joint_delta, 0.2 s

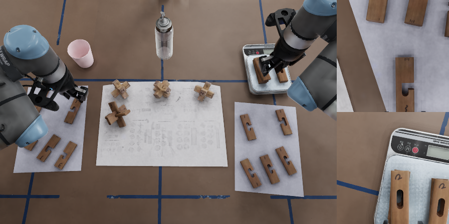R joints 53 -64 87 -82 123 34, 585 -362 96, 0 0 -100, 24 -97 0, 42. L joints -42 -118 -87 -104 -118 138, 513 280 41, 0 0 -100, 29 96 0, 46. Camera 182 -25 809, 34 -1 -94, 0 -100 1

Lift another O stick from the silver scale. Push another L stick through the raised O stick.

R488512455540494511499 L512502529467508490501
